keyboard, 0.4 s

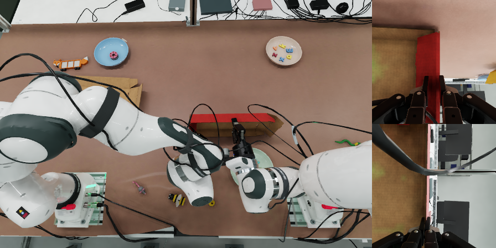R 190 773 279, -12 16 98, -1 -99 16, 4. L 5 849 253, -9 58 81, -99 -1 -11, 17. Camera 938, -2 94 33, 100 2 0

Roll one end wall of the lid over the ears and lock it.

R> r3 w1 x3 L> d1 r2 w2 x17
